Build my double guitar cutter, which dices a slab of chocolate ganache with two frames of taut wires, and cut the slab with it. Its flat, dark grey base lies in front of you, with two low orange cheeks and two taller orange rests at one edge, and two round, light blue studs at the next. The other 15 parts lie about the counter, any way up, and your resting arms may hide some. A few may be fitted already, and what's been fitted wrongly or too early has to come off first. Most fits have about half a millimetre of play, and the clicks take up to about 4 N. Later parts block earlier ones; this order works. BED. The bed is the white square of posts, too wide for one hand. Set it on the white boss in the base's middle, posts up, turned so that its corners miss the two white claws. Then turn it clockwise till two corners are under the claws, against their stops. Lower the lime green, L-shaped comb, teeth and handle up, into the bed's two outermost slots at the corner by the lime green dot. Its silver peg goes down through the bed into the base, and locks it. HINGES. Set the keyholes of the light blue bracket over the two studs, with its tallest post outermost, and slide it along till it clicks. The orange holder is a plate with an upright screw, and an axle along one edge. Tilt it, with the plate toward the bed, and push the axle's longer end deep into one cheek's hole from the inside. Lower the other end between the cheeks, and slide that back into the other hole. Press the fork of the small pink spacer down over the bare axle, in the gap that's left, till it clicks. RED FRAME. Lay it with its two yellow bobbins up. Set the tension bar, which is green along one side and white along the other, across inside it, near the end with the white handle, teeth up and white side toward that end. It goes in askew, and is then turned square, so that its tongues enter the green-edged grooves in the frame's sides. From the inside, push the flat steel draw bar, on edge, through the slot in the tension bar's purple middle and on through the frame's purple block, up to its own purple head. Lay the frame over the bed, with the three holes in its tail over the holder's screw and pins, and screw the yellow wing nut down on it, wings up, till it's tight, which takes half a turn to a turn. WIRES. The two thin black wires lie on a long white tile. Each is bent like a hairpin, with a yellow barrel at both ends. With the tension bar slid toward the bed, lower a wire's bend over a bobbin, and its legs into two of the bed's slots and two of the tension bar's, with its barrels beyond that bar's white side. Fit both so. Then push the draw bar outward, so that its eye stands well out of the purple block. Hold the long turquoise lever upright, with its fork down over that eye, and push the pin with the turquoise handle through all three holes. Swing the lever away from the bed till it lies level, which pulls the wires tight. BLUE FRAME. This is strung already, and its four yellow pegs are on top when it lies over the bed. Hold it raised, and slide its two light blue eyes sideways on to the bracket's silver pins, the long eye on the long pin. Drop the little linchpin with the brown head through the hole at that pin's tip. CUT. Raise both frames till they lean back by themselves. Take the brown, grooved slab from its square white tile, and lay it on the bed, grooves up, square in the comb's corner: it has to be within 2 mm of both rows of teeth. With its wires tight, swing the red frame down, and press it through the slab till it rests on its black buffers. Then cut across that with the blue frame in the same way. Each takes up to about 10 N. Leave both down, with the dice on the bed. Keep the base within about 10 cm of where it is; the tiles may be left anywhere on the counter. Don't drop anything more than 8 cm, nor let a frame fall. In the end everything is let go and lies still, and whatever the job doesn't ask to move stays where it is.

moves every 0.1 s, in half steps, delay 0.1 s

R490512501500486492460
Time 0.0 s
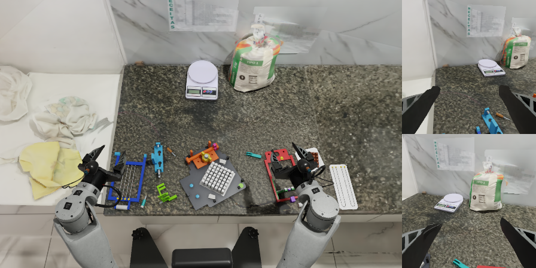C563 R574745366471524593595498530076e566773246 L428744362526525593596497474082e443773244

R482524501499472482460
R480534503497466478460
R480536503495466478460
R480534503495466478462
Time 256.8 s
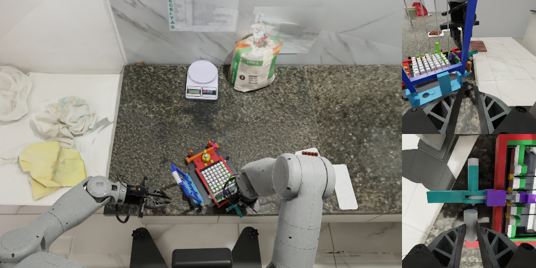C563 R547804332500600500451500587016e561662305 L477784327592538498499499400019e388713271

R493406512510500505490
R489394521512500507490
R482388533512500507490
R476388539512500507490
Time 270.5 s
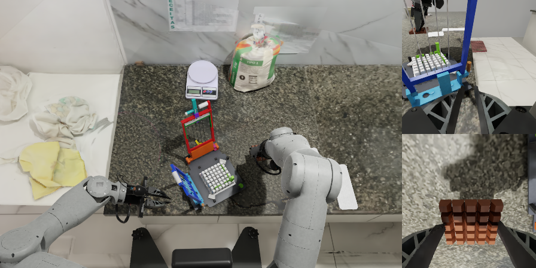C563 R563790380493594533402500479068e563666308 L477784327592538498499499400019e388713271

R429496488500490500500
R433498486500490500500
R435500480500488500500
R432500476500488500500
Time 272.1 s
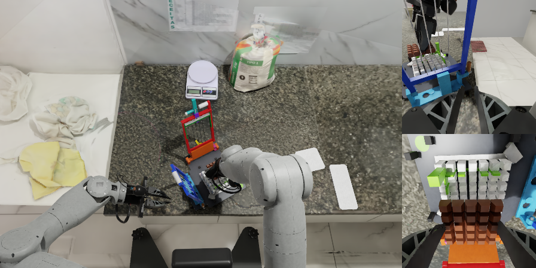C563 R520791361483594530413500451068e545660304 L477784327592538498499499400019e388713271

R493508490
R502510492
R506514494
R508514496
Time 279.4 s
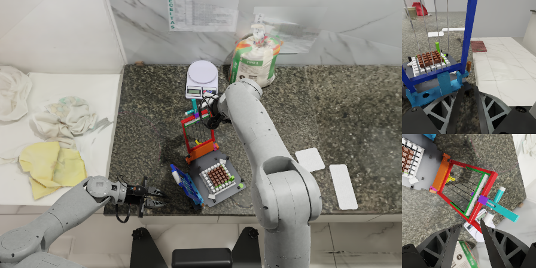C563 R511731391475589539428456553030e542647291 L477784327592538498499499400018e388713271

R486508537495530514500
R488508531497526512500
R492508527499522510500
R495504514498510504500
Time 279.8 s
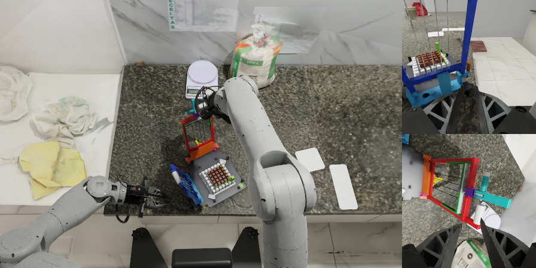C563 R509732397475587542444452567030e542650295 L477784327592538498499499400018e388713271

R495504510498508504500
R493502512498510504500
R495504512498510504500
R495504512500510504500
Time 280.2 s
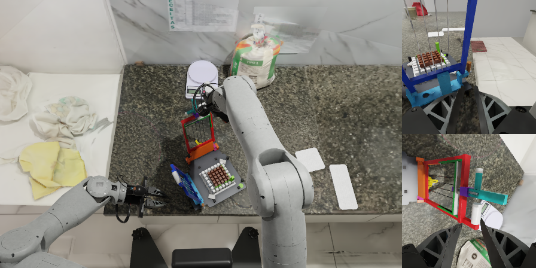C563 R508733399475587542450451572030e542652297 L477784327592538498499499400018e388713271

R495504510500510504500
R495504512498510504500
R495502510498508504500
R496502506
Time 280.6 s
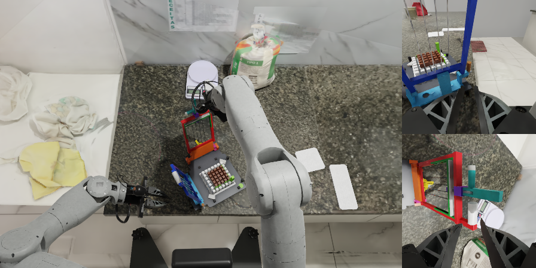C563 R507734401475587543457451575030e542654299 L477784327592538498499499400018e388713271

hold
hold
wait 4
R493522512
R487544525
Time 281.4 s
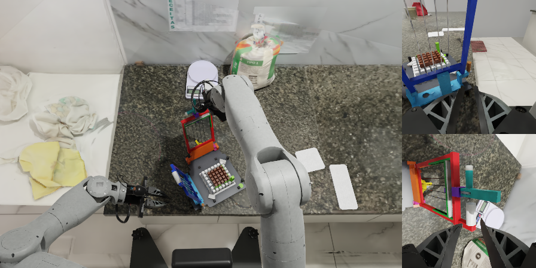C563 R507735403475587543457450575030e541656300 L477784327592538498499499400018e388713271

R485550523
R491538519
R497518512502500500478
R500508506502500500479
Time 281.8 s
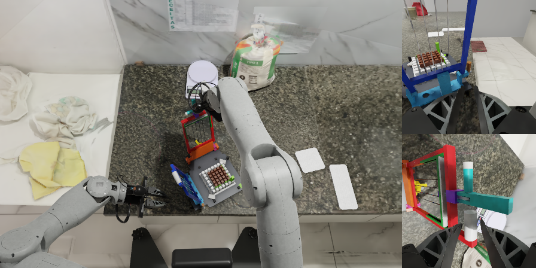C563 R504743406475587543457450575020e540661304 L477784327592538498499499400018e388713271

R502500502500500498489
R502500500500500498493
R502500500500500500493
R502500500500500500493
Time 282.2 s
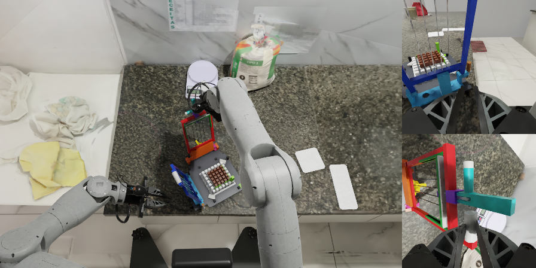C563 R504743406475587543457450575016e540661304 L477784327592538498499499400018e388713271

hold
hold
R517494475498500498490
R531488448494500496490
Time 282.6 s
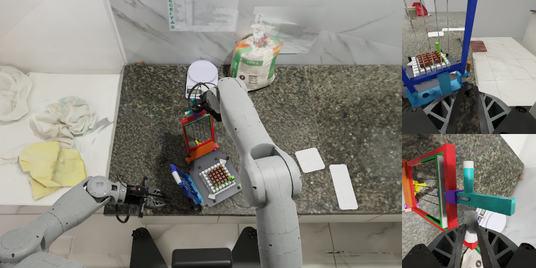C563 R505742405475587543457450575016e540660303 L477784327592538498499499400018e388713271

R526492458494500496490
R526496458494500496490
R533496446494500494490
R540496433492500494490
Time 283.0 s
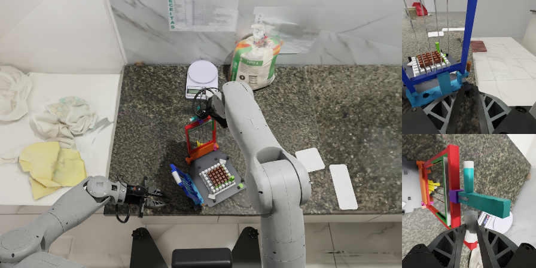C563 R511740395477589539456455577016e542653298 L477784327592538498499499400018e388713271

R526500458494500496490e519476477
R526504460494500496490
R531508446494500496490
R538510434492500494490
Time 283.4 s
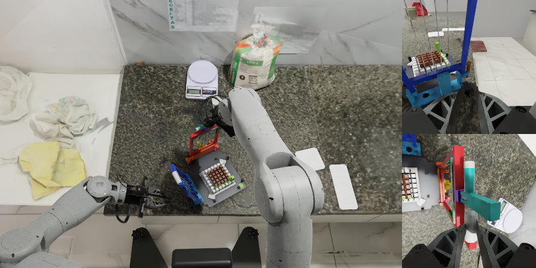C563 R516740385480591535454459579016e545647292 L477784327592538498499499400018e388713271

R527510454494500496490
R525514456494500496490
R533520446494502496490
R538524436492502494490
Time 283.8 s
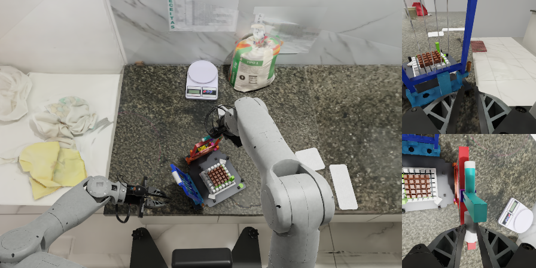C563 R522742375482593532454463581016e547643287 L477784327592538498499499400018e388713271

R527518456492500496490
R526522458494500496490
R529530450494500496490
R536538440492500494490
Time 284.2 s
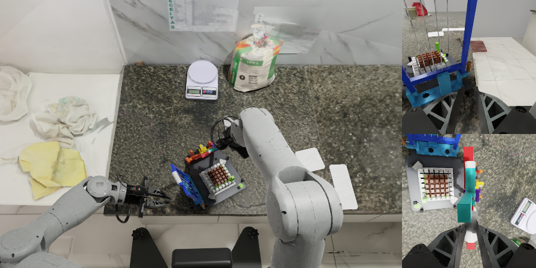C563 R528747364485595527453469582016e548640282 L477784327592538498499499400018e388713271

R524528459494500496490
R522530463494502496490
R525538456494502496490
R531548446492500496490
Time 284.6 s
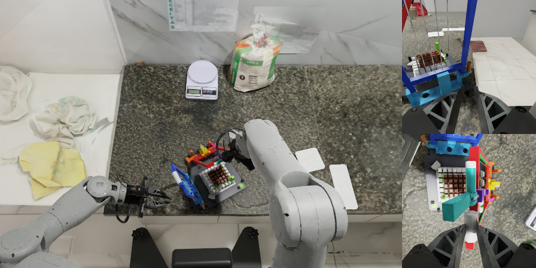C563 R533753356487597523452474584016e549639280 L477784327592538498499499400018e388713271

R518530469
R516532473494500498490
R520544465494502496490
R525556456492502494490
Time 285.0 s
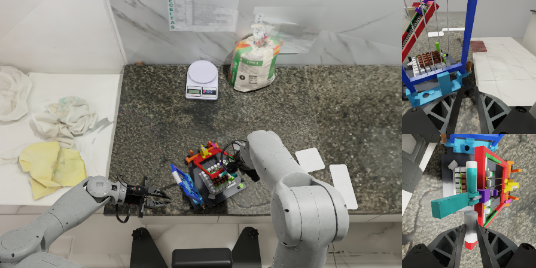C563 R538761348489598518451479585016e549639281 L477784327592538498499499400018e388713271

R515534475
R515538477496500498490
R518552471496500496490
R520562465492500494490
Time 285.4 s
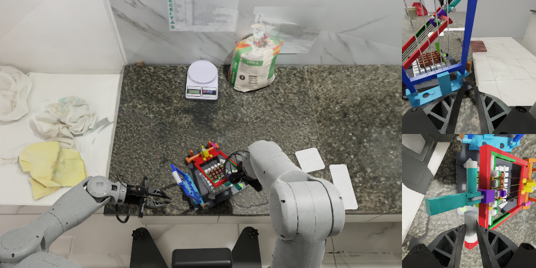C563 R541770342492599514451484586016e549641285 L477784327592538498499499400018e388713271

R513538481
R511542483496502498490
R513556477494502496490
R513552479494500496490
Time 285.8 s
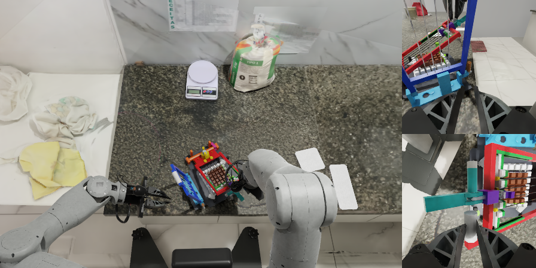C563 R544780337494599510451489586016e548645290 L477784327592538498499499400018e388713271

R509544485496500496490
R509544487496500496490
R508534492
R504522496
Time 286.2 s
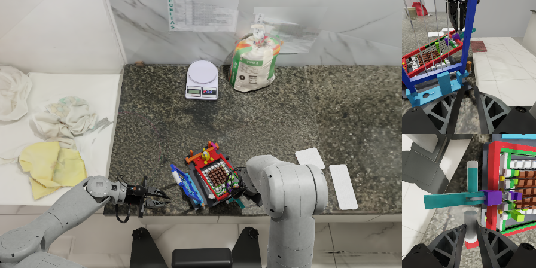C563 R545788335496600507451492587016e548650296 L477784327592538498499499400018e388713271

R504518498498500498490
R504518498
R504518498
R502518498498500498490
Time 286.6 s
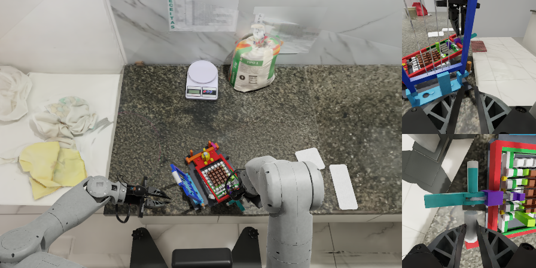C563 R546792334496600506450493587016e547653298 L477784327592538498499499400018e388713271

R504518498
R504518498
R504518498498500498490
R504518498
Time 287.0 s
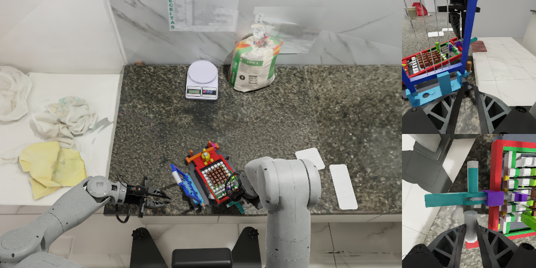C563 R546795333497600504450495587016e547655301 L477784327592538498499499400018e388713271

R504518500
R504518500498500498490
R504520500
R504520500498500496490
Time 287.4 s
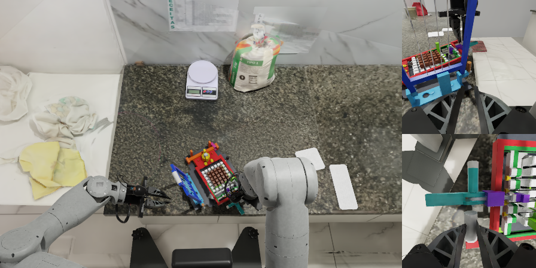C563 R546798333497600503450496587016e547658303 L477784327592538498499499400018e388713271

R504520500
R504518500
R502518500498500498490
R502518500
